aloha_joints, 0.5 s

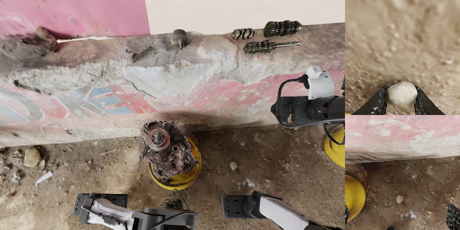R joints -13 76 100 -84 -5 -12, 276 -344 560, 50 -1 -87, 1 -100 2, 94. L joints -97 147 53 8 -10 68, -13 3 16, 15 -8 -99, -25 96 -11, 28. Camera 51 1 966, 45 2 -89, 1 -100 -1
[-1.699, 2.570, 0.919, 0.145, -0.169, 1.184, 0.30, -0.222, 1.334, 1.737, -1.460, -0.092, -0.217, 1.00]

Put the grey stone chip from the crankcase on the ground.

[-1.693, 2.571, 0.921, 0.139, -0.155, 1.190, 0.26, -0.222, 1.334, 1.737, -1.460, -0.092, -0.217, 1.00]
